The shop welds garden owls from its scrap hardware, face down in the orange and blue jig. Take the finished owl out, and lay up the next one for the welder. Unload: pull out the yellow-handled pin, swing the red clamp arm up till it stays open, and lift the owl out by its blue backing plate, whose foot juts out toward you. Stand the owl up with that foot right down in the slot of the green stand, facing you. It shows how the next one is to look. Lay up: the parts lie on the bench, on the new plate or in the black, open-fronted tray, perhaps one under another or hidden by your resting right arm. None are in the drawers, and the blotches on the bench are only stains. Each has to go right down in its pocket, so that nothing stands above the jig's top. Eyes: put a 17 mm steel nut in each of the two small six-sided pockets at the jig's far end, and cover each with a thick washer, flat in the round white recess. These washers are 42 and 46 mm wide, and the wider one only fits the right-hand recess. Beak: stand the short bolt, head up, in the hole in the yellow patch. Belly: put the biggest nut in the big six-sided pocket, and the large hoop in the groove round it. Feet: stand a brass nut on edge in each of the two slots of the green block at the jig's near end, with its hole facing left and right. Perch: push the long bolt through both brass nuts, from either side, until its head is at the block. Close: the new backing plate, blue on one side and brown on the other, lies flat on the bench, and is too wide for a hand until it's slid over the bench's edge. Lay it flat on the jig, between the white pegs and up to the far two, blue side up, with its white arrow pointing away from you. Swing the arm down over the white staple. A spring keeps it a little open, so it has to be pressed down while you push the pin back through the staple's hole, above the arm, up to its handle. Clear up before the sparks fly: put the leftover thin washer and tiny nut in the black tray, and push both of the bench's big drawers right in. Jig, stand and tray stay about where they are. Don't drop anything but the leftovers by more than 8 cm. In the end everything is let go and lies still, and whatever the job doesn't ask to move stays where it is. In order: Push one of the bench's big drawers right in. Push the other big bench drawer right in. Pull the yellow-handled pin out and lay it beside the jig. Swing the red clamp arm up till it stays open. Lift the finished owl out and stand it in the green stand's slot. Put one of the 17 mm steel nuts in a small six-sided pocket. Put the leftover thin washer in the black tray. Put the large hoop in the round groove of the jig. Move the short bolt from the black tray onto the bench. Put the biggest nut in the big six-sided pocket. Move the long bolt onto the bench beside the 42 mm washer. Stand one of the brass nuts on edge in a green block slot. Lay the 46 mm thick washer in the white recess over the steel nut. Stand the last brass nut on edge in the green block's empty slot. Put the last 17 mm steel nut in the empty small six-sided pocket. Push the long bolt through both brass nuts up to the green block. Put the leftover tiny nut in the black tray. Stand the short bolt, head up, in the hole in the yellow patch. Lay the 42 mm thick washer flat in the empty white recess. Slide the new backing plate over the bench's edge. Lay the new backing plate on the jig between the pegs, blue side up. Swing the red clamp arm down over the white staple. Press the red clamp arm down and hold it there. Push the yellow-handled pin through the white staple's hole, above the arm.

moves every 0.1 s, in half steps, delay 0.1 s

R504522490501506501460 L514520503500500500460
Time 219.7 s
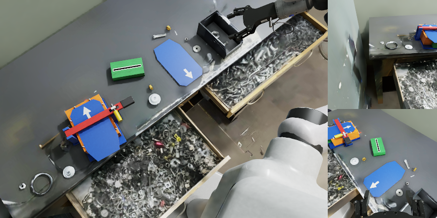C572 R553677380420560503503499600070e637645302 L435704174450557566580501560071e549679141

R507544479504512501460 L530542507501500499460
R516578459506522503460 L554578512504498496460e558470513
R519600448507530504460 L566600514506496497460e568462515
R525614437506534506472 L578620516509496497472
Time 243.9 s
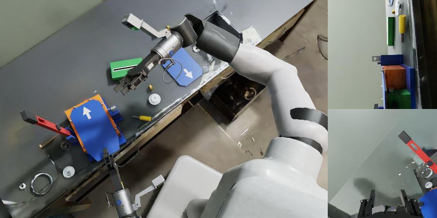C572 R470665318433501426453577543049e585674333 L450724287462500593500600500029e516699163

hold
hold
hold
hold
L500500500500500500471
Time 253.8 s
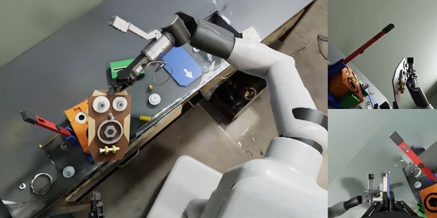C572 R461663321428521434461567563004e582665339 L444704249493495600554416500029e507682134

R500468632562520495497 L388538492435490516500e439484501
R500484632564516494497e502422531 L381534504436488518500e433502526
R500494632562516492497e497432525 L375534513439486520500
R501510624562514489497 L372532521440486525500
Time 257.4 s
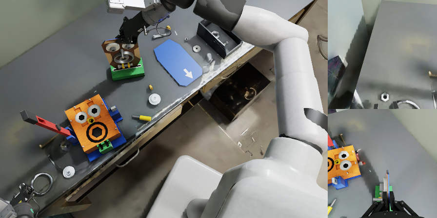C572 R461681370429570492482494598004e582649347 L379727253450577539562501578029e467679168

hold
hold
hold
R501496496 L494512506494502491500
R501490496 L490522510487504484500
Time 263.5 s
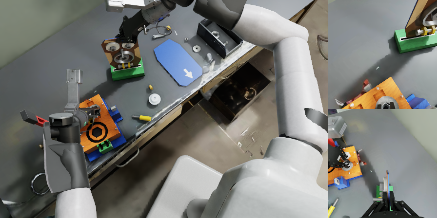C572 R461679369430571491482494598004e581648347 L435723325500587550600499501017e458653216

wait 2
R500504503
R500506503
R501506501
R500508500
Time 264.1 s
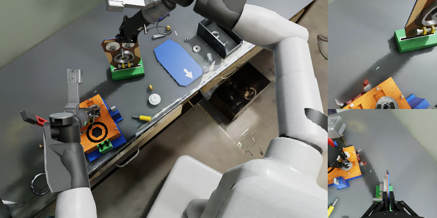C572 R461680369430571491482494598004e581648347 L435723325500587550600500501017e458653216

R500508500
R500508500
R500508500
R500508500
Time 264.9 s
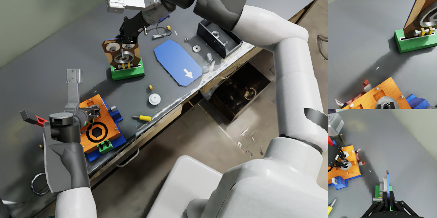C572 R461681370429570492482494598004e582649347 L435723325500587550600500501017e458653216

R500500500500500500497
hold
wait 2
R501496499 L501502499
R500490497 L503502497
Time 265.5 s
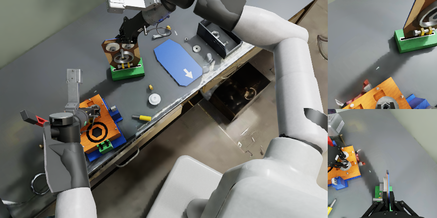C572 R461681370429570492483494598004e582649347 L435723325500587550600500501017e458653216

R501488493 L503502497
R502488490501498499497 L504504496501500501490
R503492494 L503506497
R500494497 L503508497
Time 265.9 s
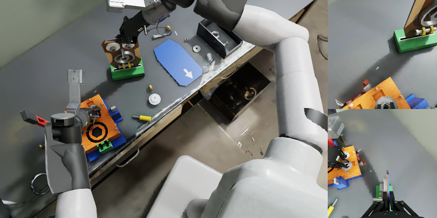C572 R461680369430571492483494598004e582648347 L436723325499587550600501500017e458654215

L501508499
L499510499
L499508499
L501504499
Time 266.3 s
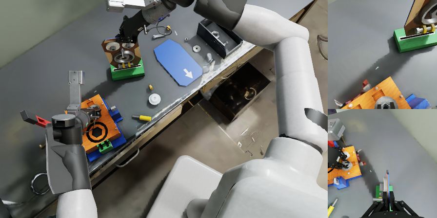C572 R461679369430571492482494598004e582648347 L436724325499586550600501500017e458654215

L504504499
L503504497
L501504499
hold
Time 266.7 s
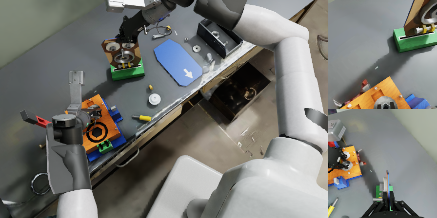C572 R461679369430571492482494598004e582648347 L436725325499586550600501500017e458654215

hold
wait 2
R500504500
R500508500500502500497
R500508500
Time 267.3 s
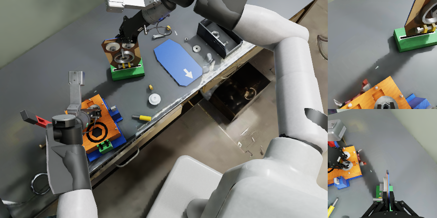C572 R461680369430571492483494598004e582648347 L436725325499586550600501500017e458655215

R500506500
R501504501
R501506501
R500506503
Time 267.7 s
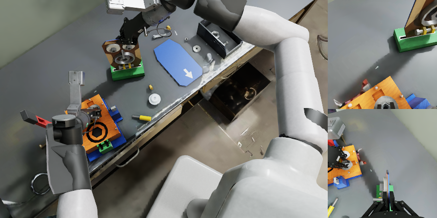C572 R461681368430571492483494598004e582648347 L436725325499586550600501500017e458655215

R500504503
R499504501
R500506503
R500506503
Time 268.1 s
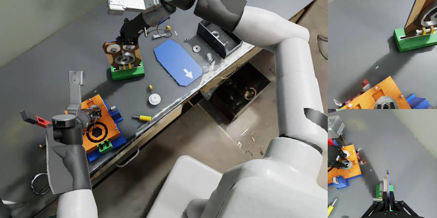C572 R461682369430571492483493598004e582649347 L436725325499586550600501500017e458655215

R500510503
R500512503
R499508501
R499508501
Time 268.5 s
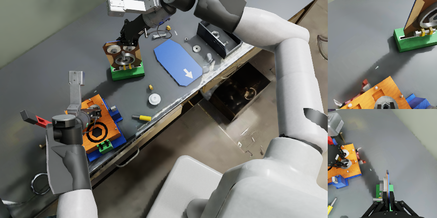C572 R461683369430571492483494598004e582649347 L436725325499586550600501500017e458655215

R499510501
R500512503
R500510503
R500510503
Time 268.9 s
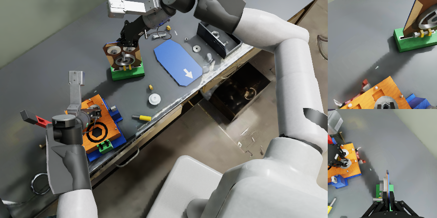C572 R461685369430571492483493598004e582649346 L436725325499586550600501500017e458655215

R499512501
R499514501
R500510503
R501506501
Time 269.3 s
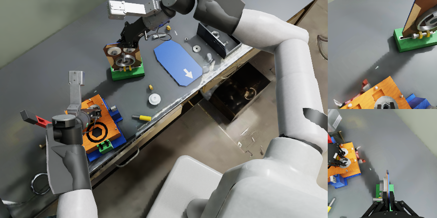C572 R461687369430571492483494598004e582650346 L436725325499586550600501500017e458655215

hold
hold
hold
hold
R499500501499500499527 L500500500500500500514
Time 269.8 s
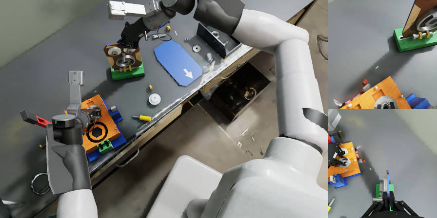C572 R461687369430571492483494598004e582650346 L436725325499586550600501500017e458655215

R499500501499500499527 L500500500500500500507
R500502500500500500521 L500500500500500500505
R503504500500500500505
L499496501
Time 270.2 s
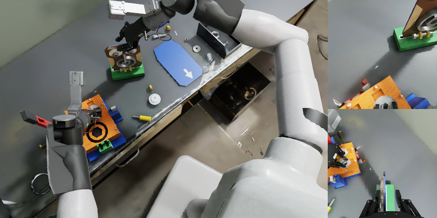C572 R461687369430571492483494598029e583650346 L436725325499587550600501500024e458655215

hold
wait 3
R517482503 L500478500
R532464505 L500460500
R548458509500500497500 L497444497503500503500
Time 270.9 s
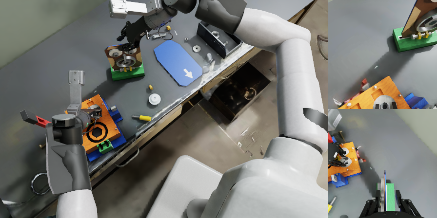C572 R464683369430570492483494598029e585648346 L437722325500587550600500500024e457654213

R555462508 L494440489503500509500
R566480514502498490500 L492448466504498513500
R578500516503494483500 L491456445505498517500
R593530527502494476500 L486474408505496517500
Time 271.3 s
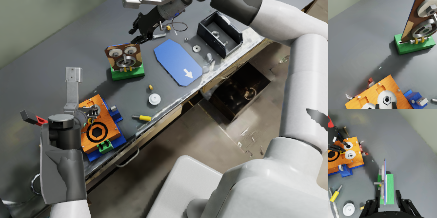C572 R478679371435575490480495598029e593641346 L434711319491585552599510501024e453653203

R606552534502492470500 L480484385508494517500e480520368
R608572539502494467500 L466500371508488511500e490516358
R603580539500496469500 L459510369507486507500
R599588541499498470500 L445522375506482497500
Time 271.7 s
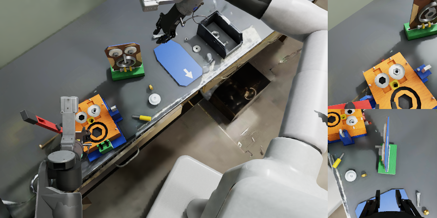C572 R499691378453588488473499596029e598636345 L428708295479580556598519509024e451656179

R596590544500500472500 L435528382504480490500
R594592545503500477500 L418536393502480484500
R593592546503502483500 L411542400500480480500
R594594551503504483500 L401548404495484483500
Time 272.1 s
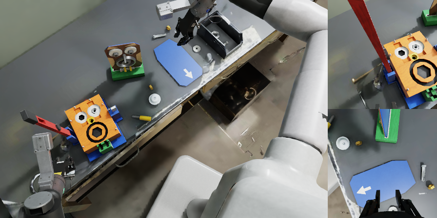C572 R517709388467594490473501596029e599636344 L413714274480581555597508522024e452654163

R593592549503502486500 L402550408490488484500
R577580542504502490500 L415542421490492490500
R569570533503504492500 L426536430492496494500e497496506
R548550523 L450528448493500496500e499502507
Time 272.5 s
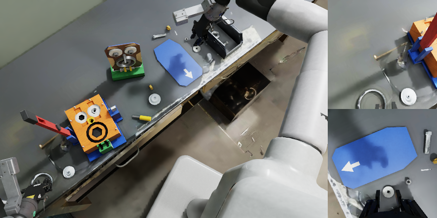C572 R532724397474596493474500597029e600636344 L396723258485586549597502526024e452651160

R535536516 L465520467496498496500
R515518507 L485512487
R507510501 L494504494
R501504499
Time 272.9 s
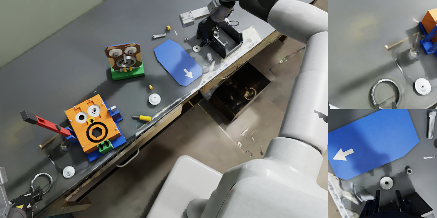C572 R537728399475597493475500597029e599637344 L392726254486587548596501527024e452652161

hold
hold
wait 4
R494518497501500499516
R489538494501500499516
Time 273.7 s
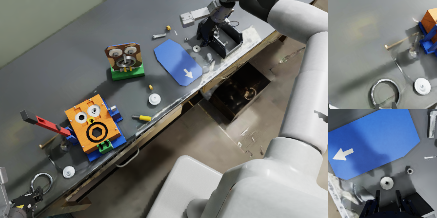C572 R536730399475597494475499597034e599639344 L392726254486587548596501527024e452652161

R487546490499498499511
R490542493
R490532496
R492528497
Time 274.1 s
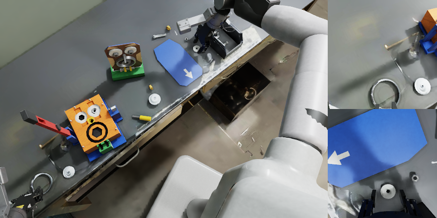C572 R534738398475597493474500597045e597642344 L392726254486587548596501527024e452651161

R497516500
R500506500
hold
hold
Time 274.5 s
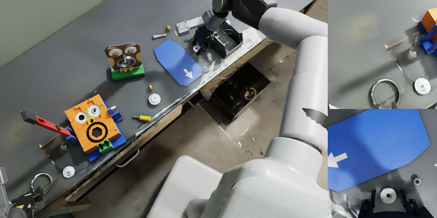C572 R534739398475597493474500597045e596644344 L392726254486587548596501527024e452651161

R500502500500500500460
R500502500500500500460
R499502499500500500467
R500502500500500500470
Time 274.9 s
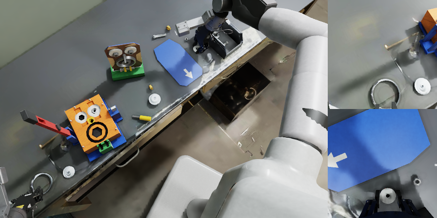C572 R534739398475597494474500597031e596643344 L392726254486587548596501527024e452651161

R500502500500500500470
R500502500500500500470
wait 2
R500482497
R500462497
R508424500499498499490
R516398504496498499490
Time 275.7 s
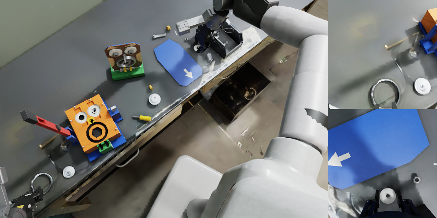C572 R535733397477597492473502596031e598640344 L392726254486587548596501527024e452651161

R535396513501492501490
R552408516504488504490
R575440519506486503490
R585468524508484503490
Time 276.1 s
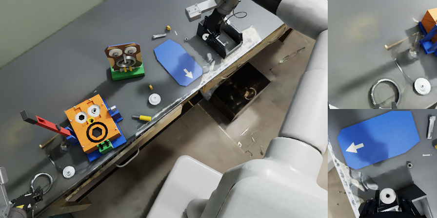C572 R544715399474596491465500594031e603630342 L392726254486587548596501527024e452651161

R592502525506486497490
R592522525501492496490
R566528516497496497490
R547526510
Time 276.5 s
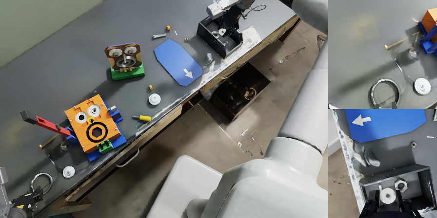C572 R560718404476597491458498591031e606626341 L392726254486587548596501527024e452651161

R518514504
R507504501
hold
hold
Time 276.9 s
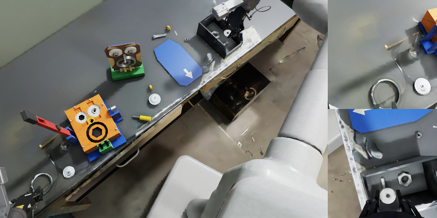C572 R563720404477597490458499591031e605628342 L392726254486587548596501527024e452652162

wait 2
R487504504499490499490 L500520511500500500510
R476512507499480499490 L498538521500500500510
R459526507499478504490 L504548524499502499507
R456534504499478504490 L503544520
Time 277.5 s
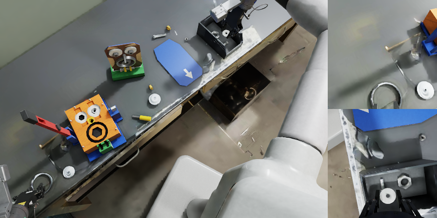C572 R560723405479597487448500585031e602633343 L392731257486587548596501526033e452654165

R462546495500486503490 L500536517
R468554490 L500532514
R487550490 L503520509
R497542491 L506510503
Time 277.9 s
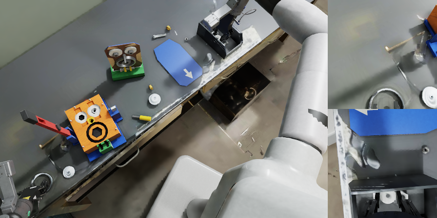C572 R554733404479597486442499582031e597641344 L391736260486587548597501526033e451656169

R500520497 L503504500
R501508499 L503504500
L503504500
L503504500
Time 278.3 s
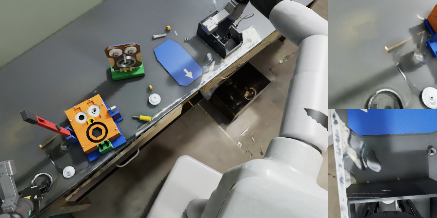C572 R554735403479597486443500582031e596643344 L391736260486587548597501526033e451656170

L501504499
hold
hold
hold
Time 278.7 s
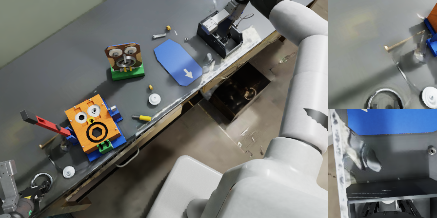C572 R554735403479597486443500582031e596643344 L391737260487587548597501526033e451656170

hold
R500498500500500500514 L500500500500500500537
R500498500500500500514 L500500500500500500537
R500500500500500500511 L500500500500500500525
L500500500500500500520
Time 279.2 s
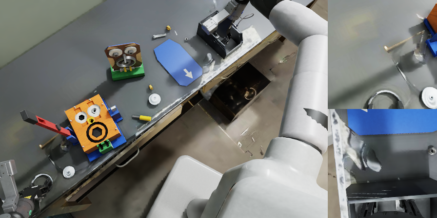C572 R554735403479597486443500582042e596642344 L391736260487587548597501526049e451656170

L500500500500500500520
L500500500500500500520
L500500500500500500520
L500500500500500500520
L500500500500500500520
R506474506 L500500500500500500520
R510448510 L500500500500500500520
R511436514 L500482500500500500520
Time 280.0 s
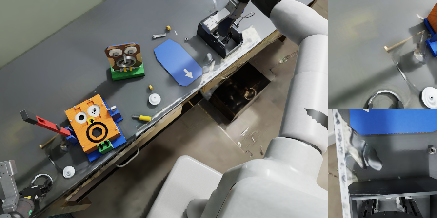C572 R556731404480597485442500582042e598640344 L391736260487587548597501526049e451656169

R511438514 L500464500500500500520
R524458505511498497500 L504438504500506506520
R535478496521496490500 L508422511498512510520
R555496482510492482500 L531422523496518516520
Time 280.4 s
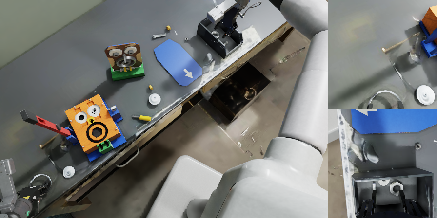C572 R559722406481598494442494581042e602633343 L393728260487588546597503522049e451653167

R554502481496490482500 L552428533496522518520
R530502490496494490500 L583438550500522520520
R504502499 L595442561503518520520e509516489
L608452576510514507520e508534506
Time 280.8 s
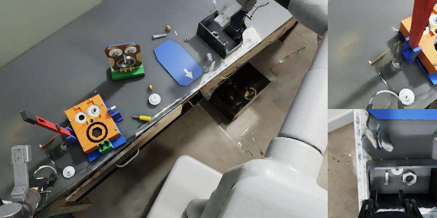C572 R566722404489599492438500579042e605628342 L407715268480587546598518509049e451651165

L608458585516510499520
L599466593513518490520
L592472600510528485520
L575482600503542486520
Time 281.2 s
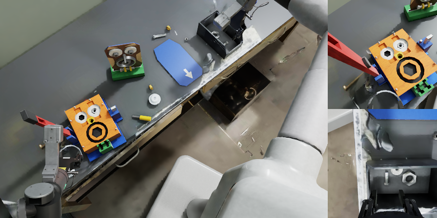C572 R566722404489599492438500579042e605628342 L428709286493583555599511497049e451653172

L565496596496554487520
L542512571490552493520
L525522551489548497519
L508538528492534500507
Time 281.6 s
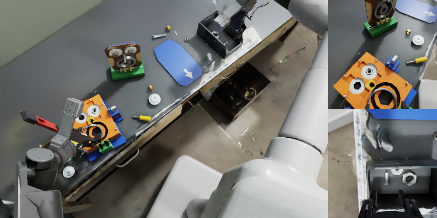C572 R566722404489599492438500578042e605628342 L440712301521585548591501459068e448648189

L500546517494522503500
L499544504496510501500
L501538501e510526513
L500522500e507522501
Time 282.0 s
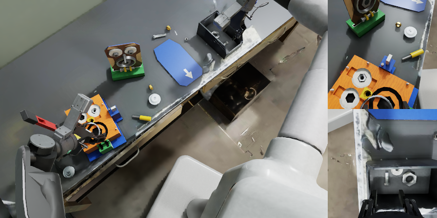C572 R566722404489599492438500578042e605628342 L440721303523587543587502450069e449647198

L506506503
L501494504
L500496503
L500496503
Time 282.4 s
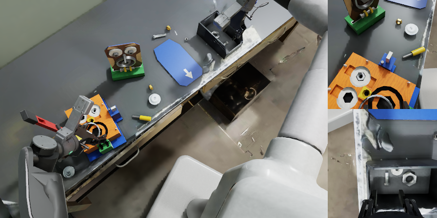C572 R566722404489599492438500578042e604629342 L440721303524587543587501450069e450649198

L500496503
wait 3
R499520499500498500479 L492490500500500500465
R496542496500498500479 L483482500500500500465
R497556494499500499486 L470488501500500500476
R497558494 L465500501500500500493
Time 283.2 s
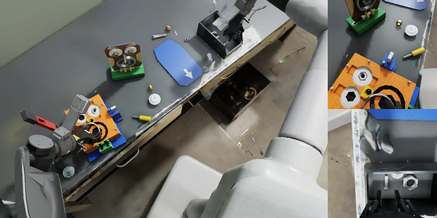C572 R565729403489599492437500578023e603631342 L438719303525587543587500450035e450648199

R497548494 L476514498
R499538496500498500500 L490522498
R500530500 L501518499
R501530499 L501510499
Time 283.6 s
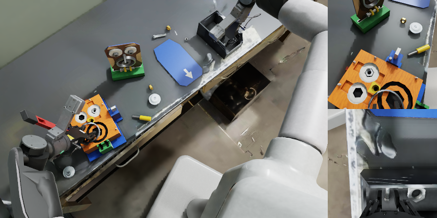C572 R564737402489599491436499577022e601636343 L435722303525587543587500450035e450648201

R501518499
R503506500
hold
hold
